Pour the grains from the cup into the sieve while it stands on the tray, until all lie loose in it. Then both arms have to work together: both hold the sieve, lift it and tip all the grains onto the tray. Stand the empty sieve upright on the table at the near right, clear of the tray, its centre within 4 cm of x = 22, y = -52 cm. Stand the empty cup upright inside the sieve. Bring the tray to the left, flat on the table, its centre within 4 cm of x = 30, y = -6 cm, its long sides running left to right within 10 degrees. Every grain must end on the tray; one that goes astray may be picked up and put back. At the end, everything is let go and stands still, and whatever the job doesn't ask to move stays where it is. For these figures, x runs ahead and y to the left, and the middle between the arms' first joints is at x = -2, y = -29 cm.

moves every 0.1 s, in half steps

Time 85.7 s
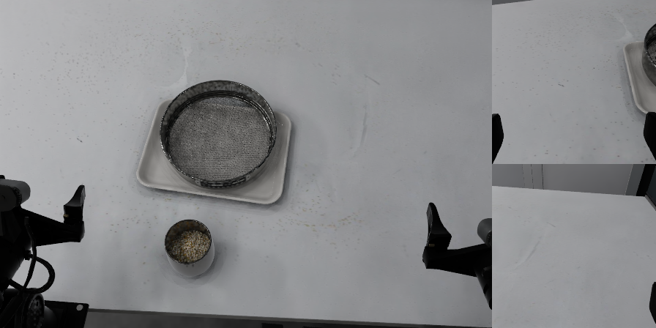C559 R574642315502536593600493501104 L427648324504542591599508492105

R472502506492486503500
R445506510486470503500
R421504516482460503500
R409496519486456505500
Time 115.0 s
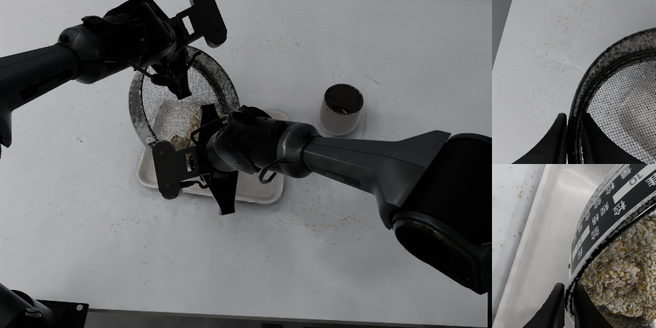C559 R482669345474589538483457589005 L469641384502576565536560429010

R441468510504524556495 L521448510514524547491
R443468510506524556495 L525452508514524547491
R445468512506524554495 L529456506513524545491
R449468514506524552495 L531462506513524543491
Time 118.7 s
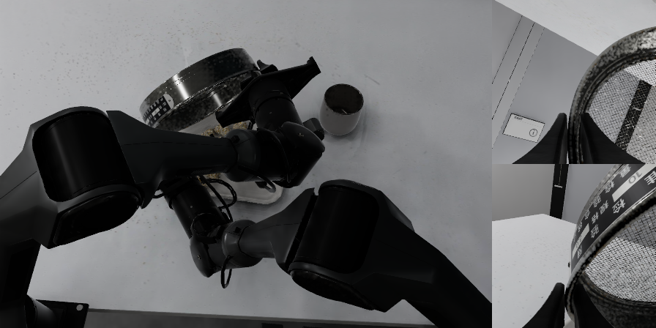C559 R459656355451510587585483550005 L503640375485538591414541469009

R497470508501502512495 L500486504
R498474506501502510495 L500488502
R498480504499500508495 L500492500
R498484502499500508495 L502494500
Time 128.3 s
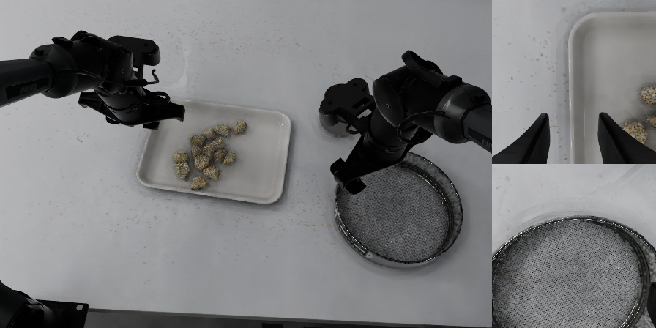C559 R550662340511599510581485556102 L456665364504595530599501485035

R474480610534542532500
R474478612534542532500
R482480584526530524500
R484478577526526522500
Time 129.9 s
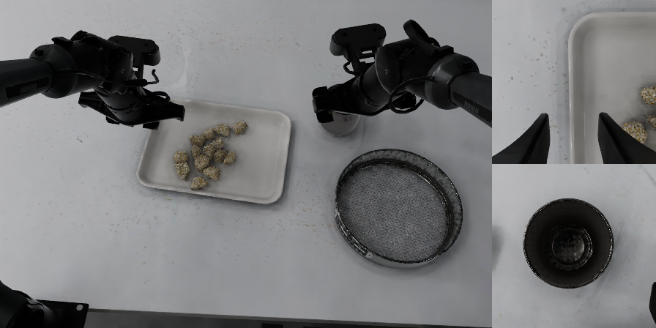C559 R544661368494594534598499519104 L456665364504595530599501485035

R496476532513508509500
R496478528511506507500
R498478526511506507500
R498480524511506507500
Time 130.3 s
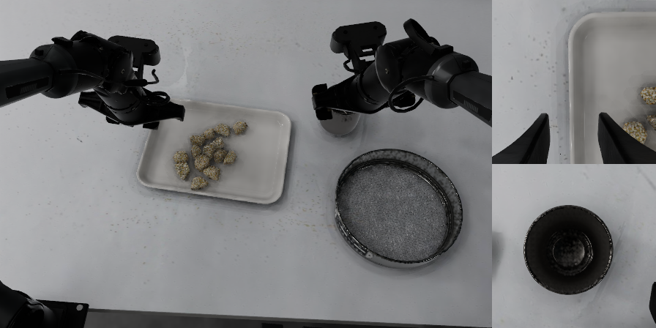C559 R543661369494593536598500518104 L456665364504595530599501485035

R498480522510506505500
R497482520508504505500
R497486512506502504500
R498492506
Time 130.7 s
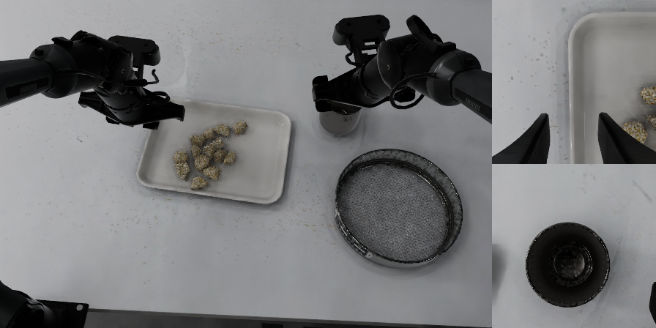C559 R543659372492592539599501516104 L456665364504595530599500485035

R498496502
hold
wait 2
R497522510
R495540518
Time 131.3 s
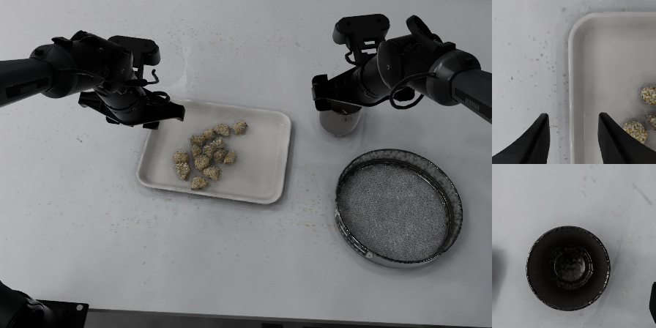C559 R543660373492591540599502516104 L456665364504595530599500485035

R496552522
R497544514
R495538510
R495532510
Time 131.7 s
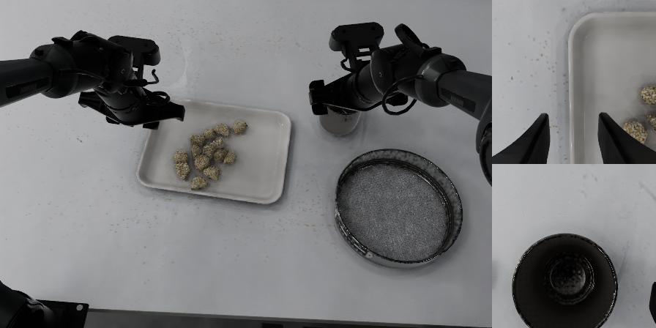C559 R543666375492591540599501515104 L456665364504595530599500485035

R495534510
R495532508
R494528506
R494524504
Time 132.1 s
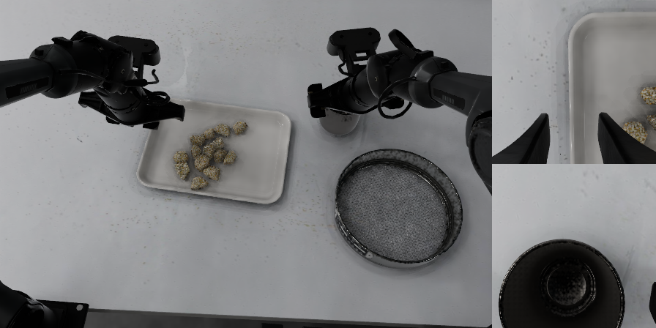C559 R543670377492591540599502515104 L456665364504595530599500485035

R494524504
R494524504
R494522502
R494516500498498500494
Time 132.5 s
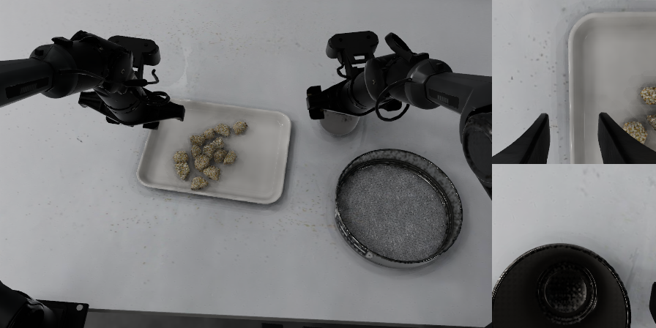C559 R543673378492591540599502515103 L456665364504595530599500485035

R494510498498498500494
R494508498498498498489
R496508498498498498489
R496510496498498498489
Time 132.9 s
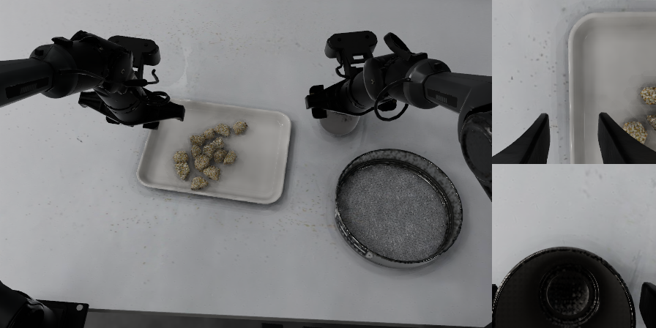C559 R542673378492591540599502515089 L456665364504595530599500485035

R498508496498498498489
R498506496498498498489
R500504498500498498489
R500502498500500500489
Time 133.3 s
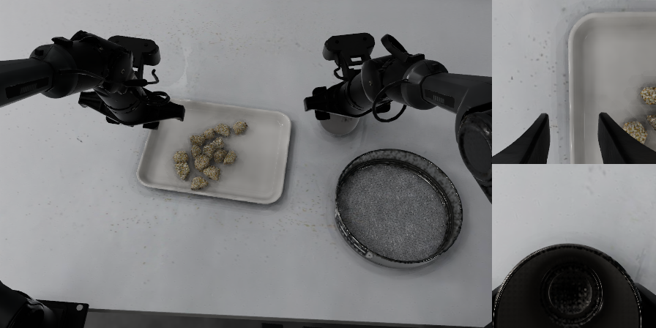C559 R542674378492591540599502516075 L456665364504595530599500485035

R502502498500500500489
R502502498500500500494
R502502498500500500494
R502500498500500500494
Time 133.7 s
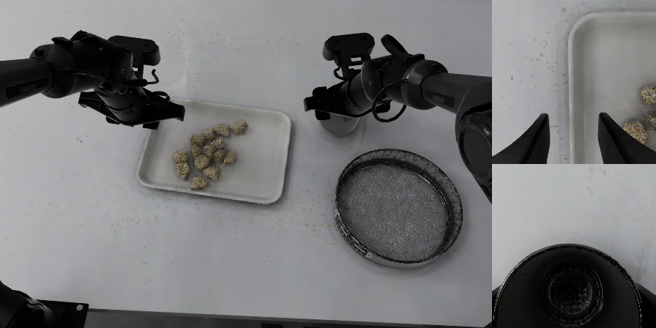C559 R542674378492591540599502516075 L456665364504595530599500485035

R502502498500500500504
hold
hold
R504472494 L500508500
R505442490 L500516502
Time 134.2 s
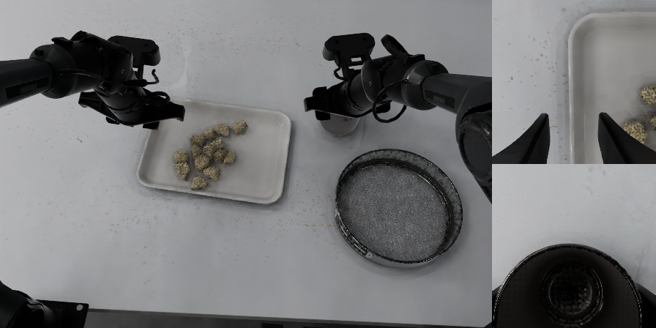C559 R542673377492592539599502516075 L456665364504595531599500485035

R505440490 L500516502
R512434475502502500500 L500520500
R519434460502504500500 L500524498
R528430444 L500528498
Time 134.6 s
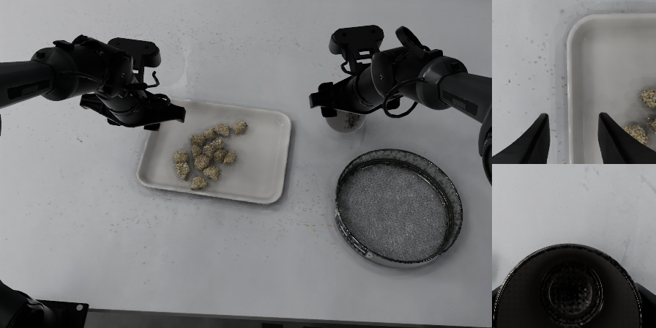C559 R543664372492592539599501516075 L456667364505595532599500485035

R523448458 L500522498
R527460452 L500522500
R528468440500504500500 L500524498496500502500
R535468425 L500526498
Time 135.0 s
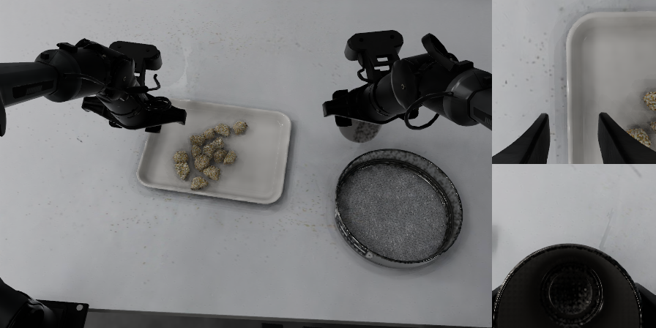C559 R547659363493592539599501514075 L456669365505595531599500485035

R526472446 L498524498
R526480444502504502500 L500522498
R527490438502506502500 L500524498
R533494425502506502500 L498526498
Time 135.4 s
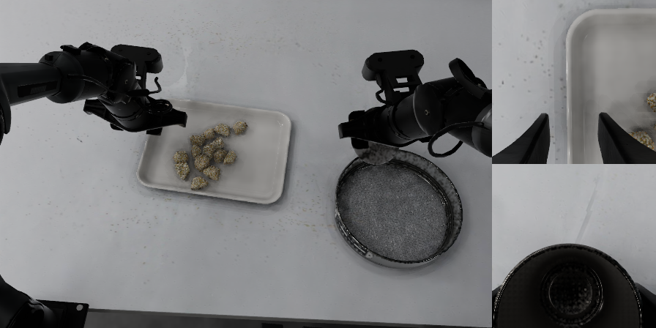C559 R552658351494593538599501512075 L456671365505595531599500485035

R522492450504504502500 L498522496
R521500454506504502500 L498522496
R522508450506506502500 L498524498
R528518440506506502500 L498526498
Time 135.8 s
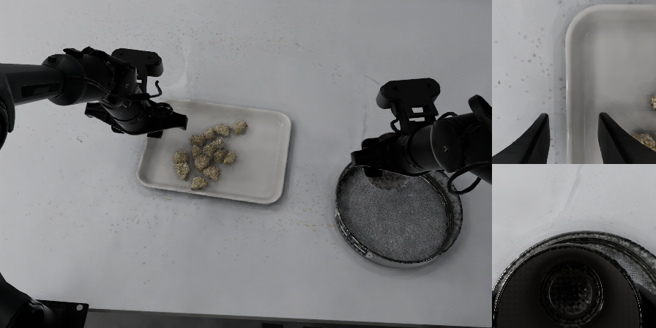C559 R556661340495593537599501510075 L456673365505595531599499485035

R523512456504504502500 L498524498
R518518469506504502500 L498522498
R512520479506504502500 L498524498
R511524481506504502500 L498524498
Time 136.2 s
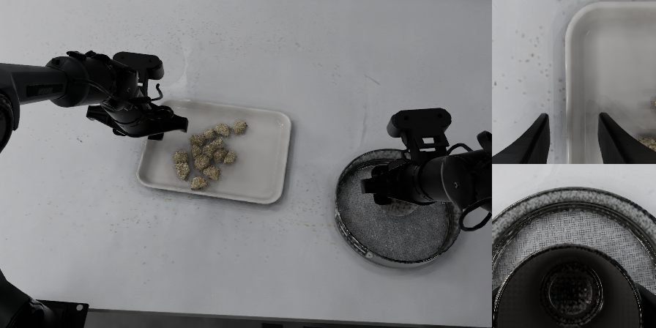C559 R560666333496593537600501508075 L456675365505595531599499485035

R509520485506502502500 L498524498
R505512492506502502500 L498520496
R502510502 L498518496
R500508506 L498518496496500502500
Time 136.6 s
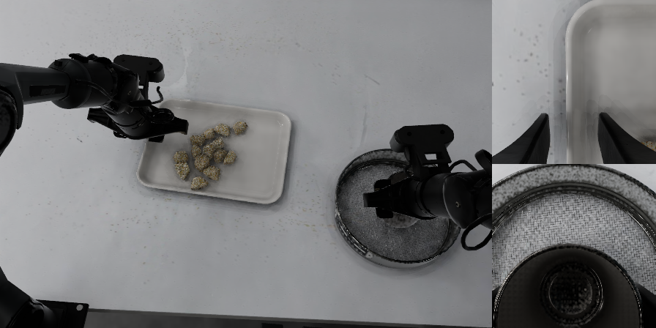C559 R561669330496592538600501507075 L456676365505595531599499486035

R499510508 L500518496
R499514508 L500518496
R498516506 L500516498
R496516506 L500516498
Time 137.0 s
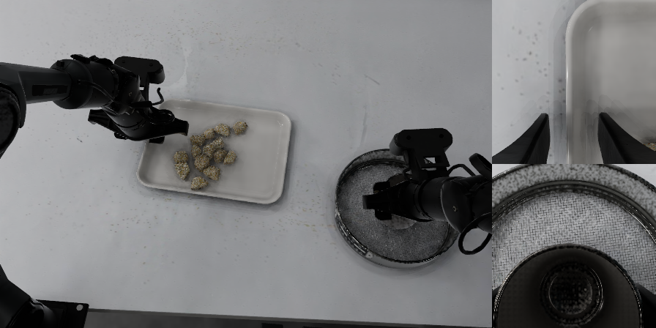C559 R561672330496592539600501507075 L456677365505595530599499486035

R496512506 L500516498
R496506506502498500525 L500514498496502502494
R498502504502498500525 L498514496496502502494
R498502500500498500516 L498512496498502502489
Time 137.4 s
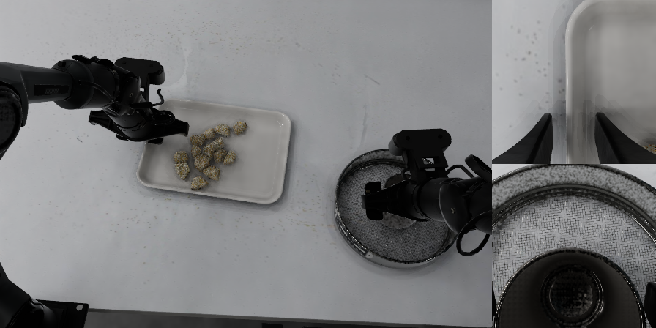C559 R561673331496591541600501507097 L456678365505595530599499486029

L498510498498502502489
R498504498 L498508498498502502489
L500506498498502502489
L500504500500500502490
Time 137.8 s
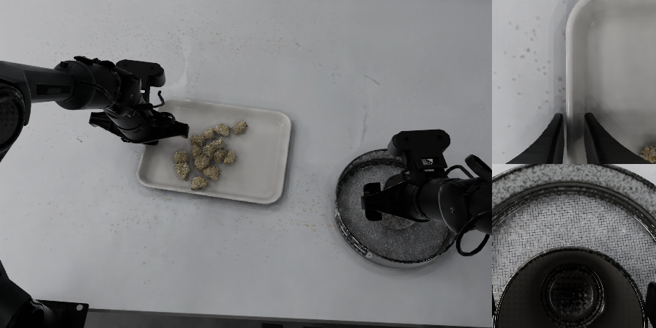C559 R561673331496591540600501507098 L456679364505596529599500486013

L500500500500500502492
L500500500500500500494
L500500500500500500495
L500500500500500500495
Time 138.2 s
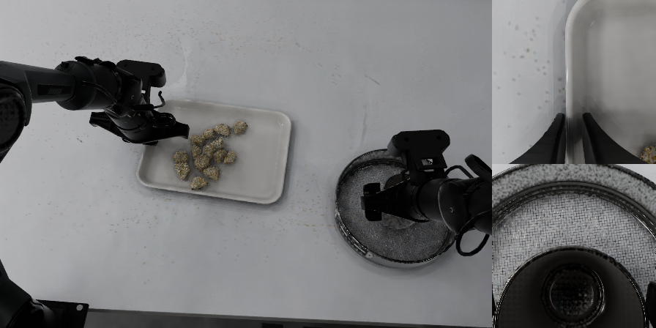C559 R561673331496591540600501507098 L456679364504596529599500486012

L500500500500500500504
hold
hold
hold
R501478490 L472500498
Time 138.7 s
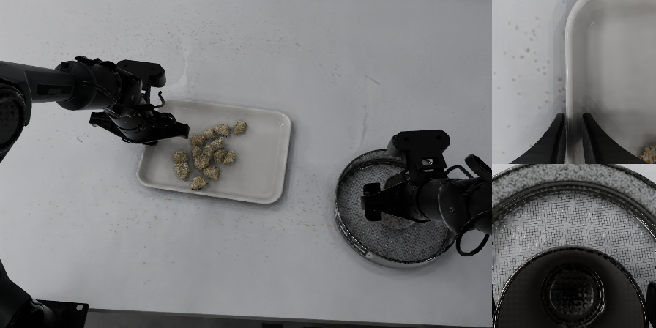C559 R561673331496591540600501507098 L456679364504595529599500485012

R503458482 L444498498
R502444472 L419498494500498502500
R502440470 L405498489
R502452478 L421500488
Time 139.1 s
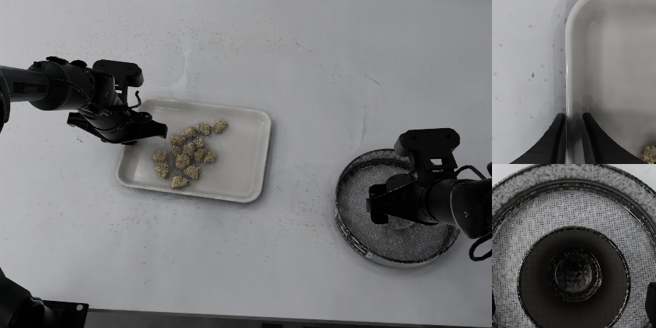C559 R561666327495592540600502508098 L445679364504595530599500487011

R503450484 L423500486498498500500
R503444486 L419500484498496500500
R503450490 L429500483
R503448492 L428500481498496500500
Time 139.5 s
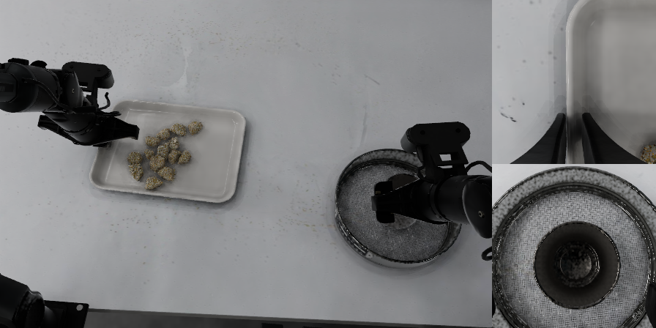C559 R560659324495592540600502508098 L434679363503595530599500489011

R505448492 L430500481498496500500
R506446494 L430502481498496500500
R508462495 L453502483
R506466498 L461502485500496500500
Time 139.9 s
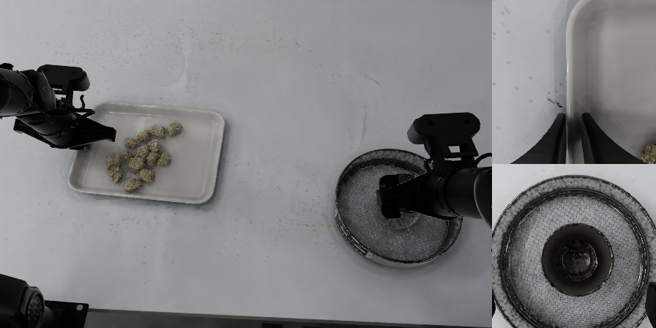C559 R560653323495592539600502508098 L425679361503595530600500490011

R506468498 L465502485
R506466498 L463502485
R506468498 L467502486498498500500
R506472498 L471504486
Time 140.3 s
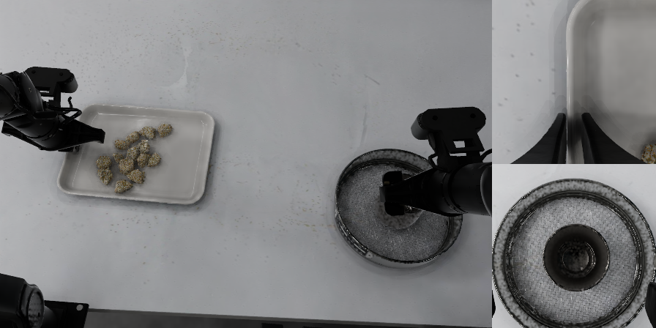C559 R560649323495592539600502508098 L421679361503595530600500492010

R506474498 L475504486498498500500
R506476500 L477504486
R504476500 L477504486498496500500
R504476500 L477504486
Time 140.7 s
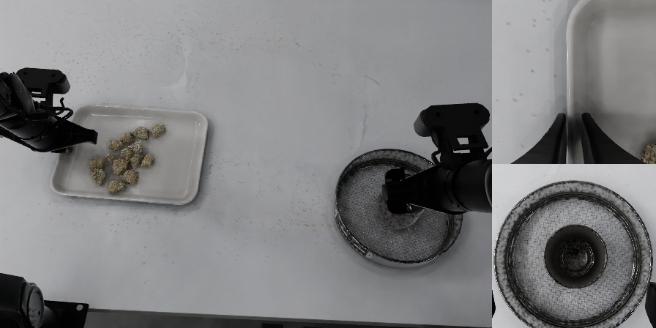C559 R560647323495592539600502508098 L418679360502595530600500493010

R504480500 L483504487498498500526
R504484500 L489504489498498500526
R504488500 L493504490498498500516
R504488500 L496500494
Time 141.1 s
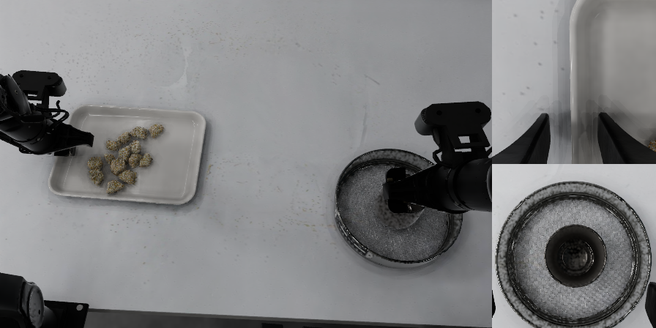C559 R560647322495592539600502508098 L417679359502596529600500492035

R504488502 L496500496
R504488502 L498500496
R504490500 L498500496
R502494500
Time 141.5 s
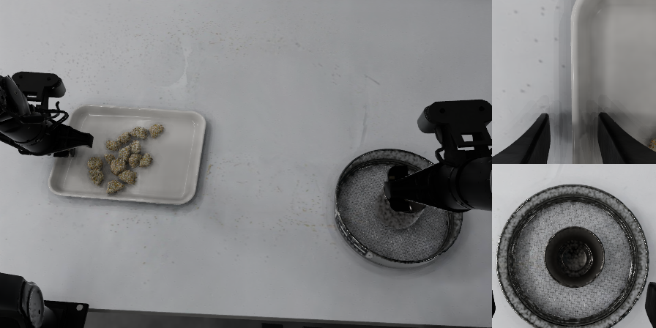C559 R561645323495592540600502508098 L416679358502596529600500493035

hold
hold
hold
L500474502
L500448500
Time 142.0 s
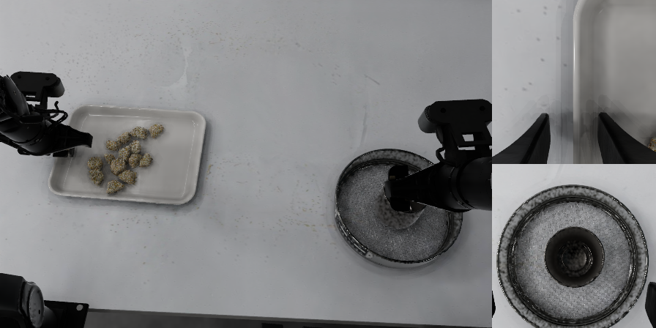C559 R561645323495592540600502508098 L416678358502596529600500494035

L500422500
L500406500
L500398500
L500396500
